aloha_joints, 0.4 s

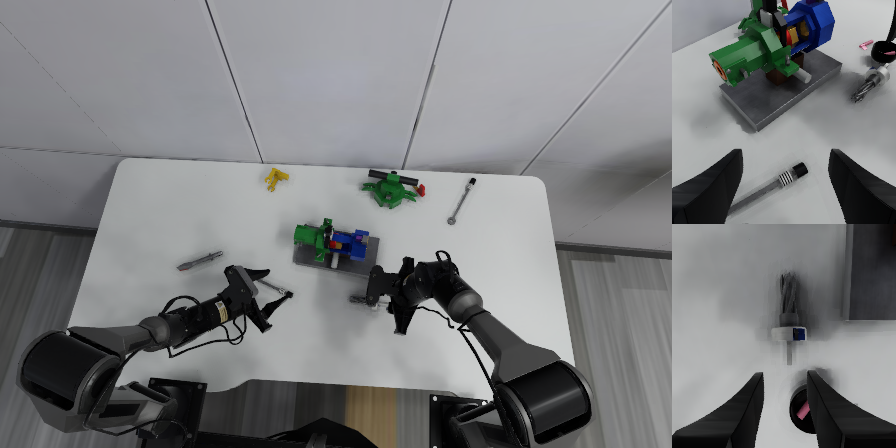R joints 24 93 -47 14 44 -69, 238 -158 77, 0 22 -98, 99 -13 -3, 33. L joints -19 94 -15 40 -44 -11, 255 113 87, 52 -64 -56, -78 -62 0, 70. Camera 58 -45 958, 38 3 -92, 5 -100 -1
[-0.326, 1.643, -0.253, 0.696, -0.771, -0.198, 0.70, 0.417, 1.615, -0.816, 0.253, 0.775, -1.209, 0.33]

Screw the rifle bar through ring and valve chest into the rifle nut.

[-0.327, 1.643, -0.253, 0.696, -0.771, -0.198, 0.71, 0.412, 1.687, -0.781, 0.298, 0.668, -1.272, 0.18]
